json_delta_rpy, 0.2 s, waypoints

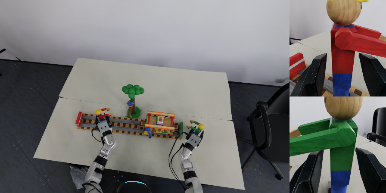R 407 -307 104, 86 -51 1, -51 -86 1, 41. L 434 250 117, 87 49 1, 49 -87 1, 42. Camera 49 -21 1073, 49 3 -87, 9 -100 1

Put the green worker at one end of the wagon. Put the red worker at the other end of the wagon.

{"right": {"position": {"x": 0.6, "y": 0.6, "z": 0.2}, "rotation": {"roll": 0.7, "pitch": -0.3, "yaw": -0.3}, "grip": 0.44}, "left": {"position": {"x": 0.1, "y": 2.1, "z": 0.6}, "rotation": {"roll": -0.1, "pitch": -0.2, "yaw": 0.4}, "grip": 0.44}}
